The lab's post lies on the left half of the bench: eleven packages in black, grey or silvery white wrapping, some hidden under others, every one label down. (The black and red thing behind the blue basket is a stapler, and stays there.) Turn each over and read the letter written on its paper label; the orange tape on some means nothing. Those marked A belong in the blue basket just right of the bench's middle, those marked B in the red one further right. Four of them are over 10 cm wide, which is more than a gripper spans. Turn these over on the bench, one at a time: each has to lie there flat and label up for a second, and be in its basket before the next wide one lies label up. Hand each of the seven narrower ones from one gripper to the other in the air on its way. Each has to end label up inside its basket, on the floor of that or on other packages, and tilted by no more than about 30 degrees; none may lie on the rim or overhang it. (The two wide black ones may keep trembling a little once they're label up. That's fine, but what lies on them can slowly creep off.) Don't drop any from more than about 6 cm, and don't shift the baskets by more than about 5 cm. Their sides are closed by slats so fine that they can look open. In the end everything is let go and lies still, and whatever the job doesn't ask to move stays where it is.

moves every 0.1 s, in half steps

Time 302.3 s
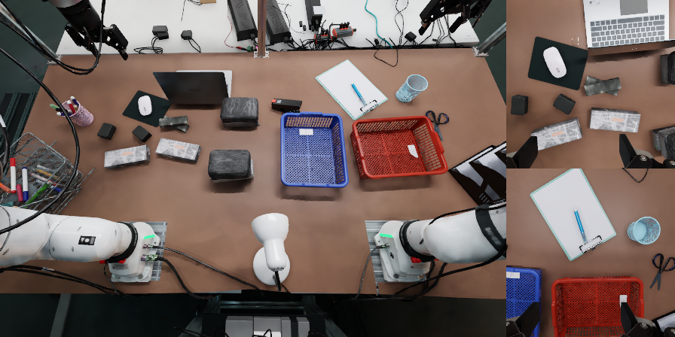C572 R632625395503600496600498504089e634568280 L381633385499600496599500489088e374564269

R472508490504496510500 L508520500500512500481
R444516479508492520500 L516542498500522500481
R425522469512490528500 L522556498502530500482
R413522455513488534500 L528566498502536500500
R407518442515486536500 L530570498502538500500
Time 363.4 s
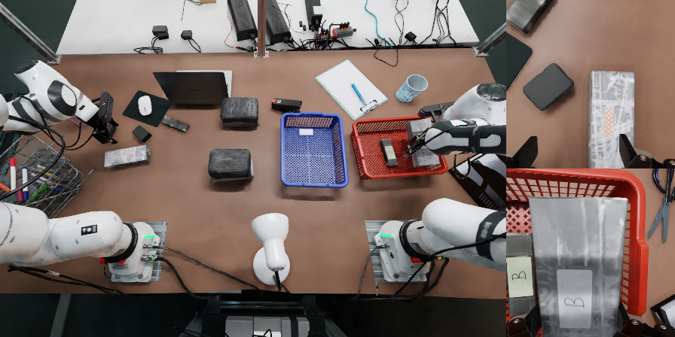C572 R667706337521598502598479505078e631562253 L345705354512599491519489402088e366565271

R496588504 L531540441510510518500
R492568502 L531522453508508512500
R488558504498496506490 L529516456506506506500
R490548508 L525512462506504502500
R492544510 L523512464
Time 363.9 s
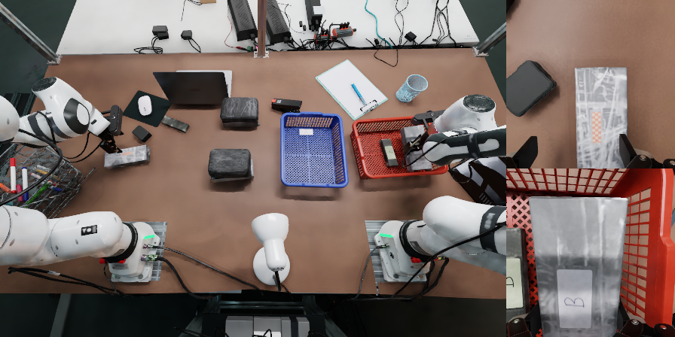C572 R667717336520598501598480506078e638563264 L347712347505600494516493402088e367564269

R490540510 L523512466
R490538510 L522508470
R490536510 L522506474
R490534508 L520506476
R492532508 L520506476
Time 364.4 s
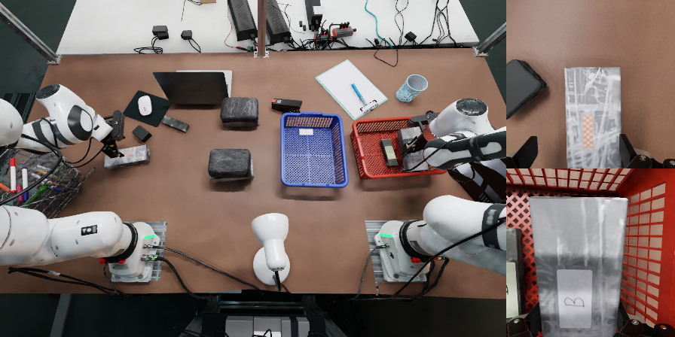C572 R667721336520598501598480506078e643565269 L348715344505600494517494402088e367564269

R492532506 L522506476
R492528506 L520504480
R492524504 L520500484
R492522502 L518498486
R492520500 L518496488
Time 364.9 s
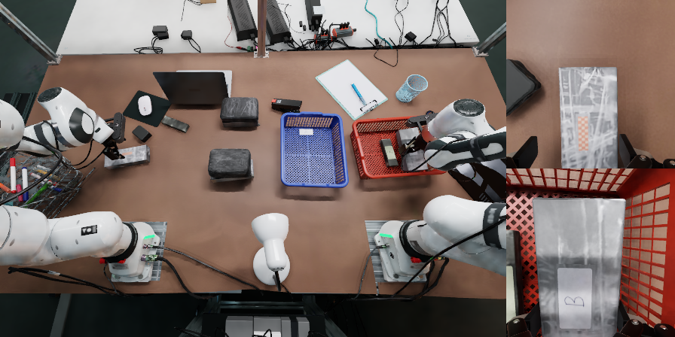C572 R667723337521598501598479506078e645565271 L348716343505600494517494402088e367564269

R492520500 L518496488
R492520500 L518496488
R492518500 L516496490
R492516498 L512494492
R492512496 L508492496
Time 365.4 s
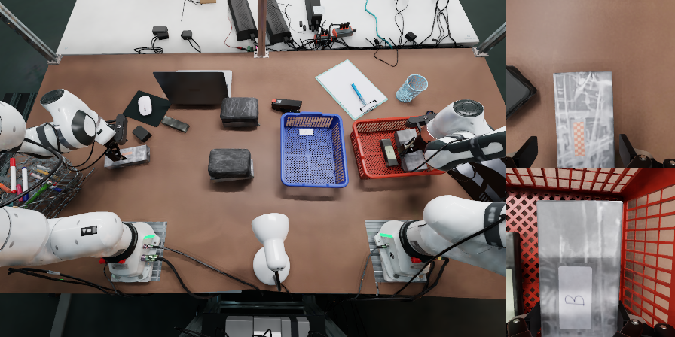C572 R667725338519598501598481507078e646566272 L350716342505600495515494401088e368564268

R494506496 L504492498
R496502496 L502496500
R496500496
R496500496
R496500496
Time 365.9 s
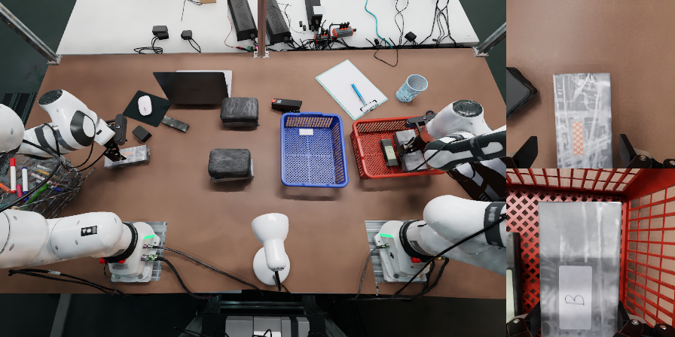C572 R667725338519598501598481507078e647566273 L351715341505600496515495401088e368564266

R496500496
R496500496
R496500496
R496500496
R496500496
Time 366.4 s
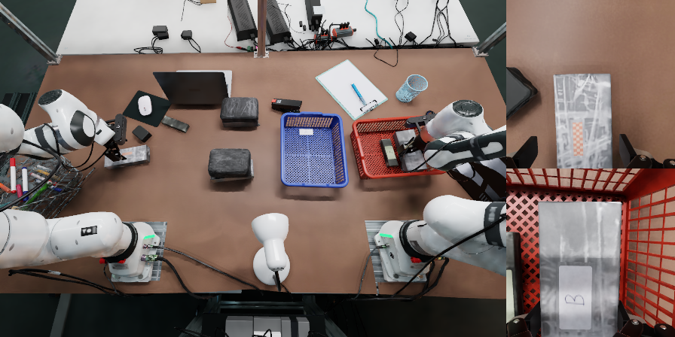C572 R667725338519598501598481507078e647567273 L351715341505600496516495401088e368564266

R496500496
R496500496500502500514 L500512496
R496500496500502500511 L502522490498500498500
R496500496500502500511 L502530490
R496498496500500498508 L500534494
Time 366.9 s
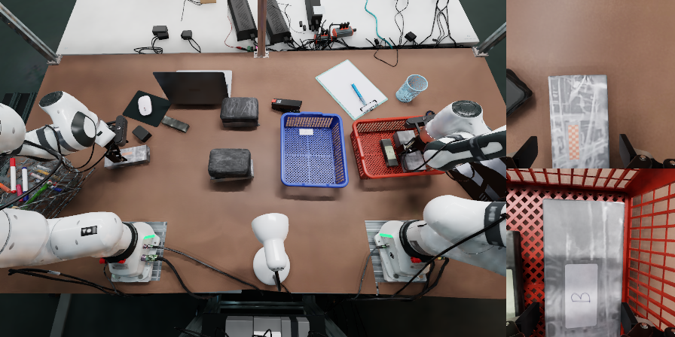C572 R666726337518598500598482506089e647567273 L351717340506600495515494401088e368564267

R494474498 L498536500
R494450500 L496536502
R488422500 L498534504
R486394498 L498534504
R488392492500496492500 L498526506
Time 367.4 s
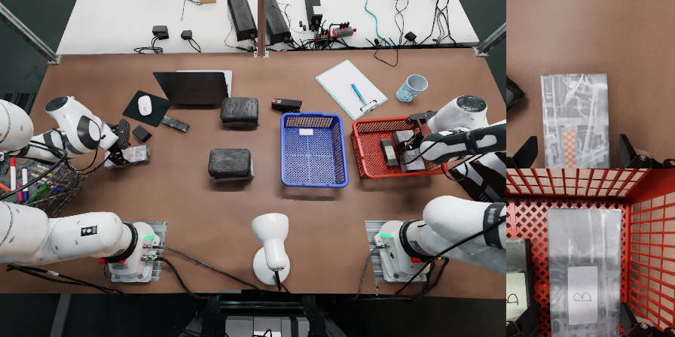C572 R664721339516599500599484505089e643565270 L351722339507600495516494401088e367565272

R488382486500494492500 L498524506
R484380480500496492500 L498522506
R482376480500496494500 L498522508
R486372482502496496500 L500524508
R490370482 L500528508
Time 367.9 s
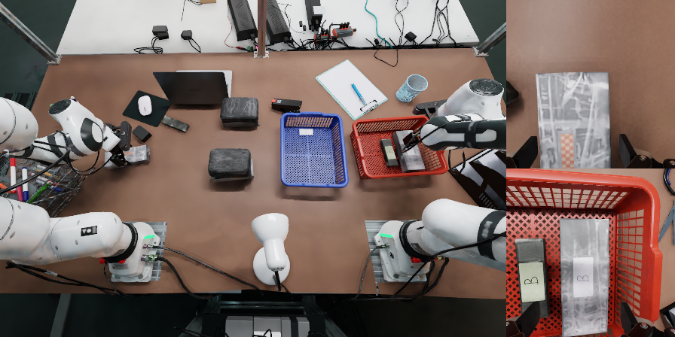C572 R662704339519598499598481505089e630562253 L351725339507600495516494401088e366566275

R494384484 L500526508
R490386486506492508500 L500526508
R484386490508490518500 L502528510
R482394492510488522500 L502524512
R464394495512488524500 L502520512
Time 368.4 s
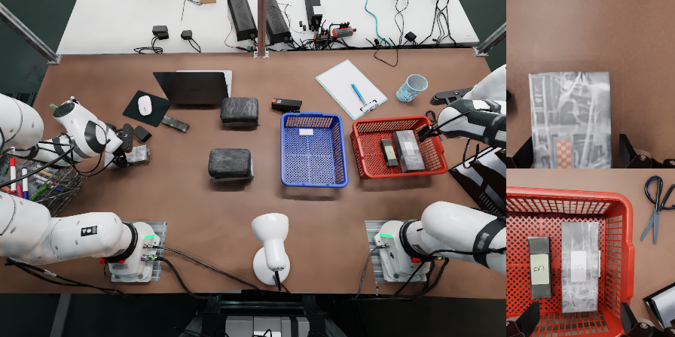C572 R663687338515599502599485506089e625563237 L351729338506600495516494401088e366568279

R442396497512486526500 L500514512
R434408499512486526500 L500510512
R416418499512486526500 L500508512500500500460
R402428498514484528500 L500506512500500500460
R402440498512484526500 L500506512500500500460
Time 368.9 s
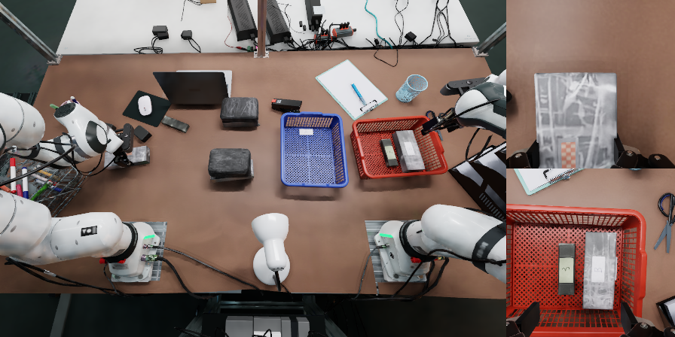C572 R654676339503600508599496509089e625566226 L351729339506600495516494401073e366568279

R394448498514484528500 L500504506500500500460
R388454498514484530500 L500502506500500500460
R396460496514484528500 L500502506500500500460
R392466492514484530500 L500488506
R392468490514484528500 L500478506
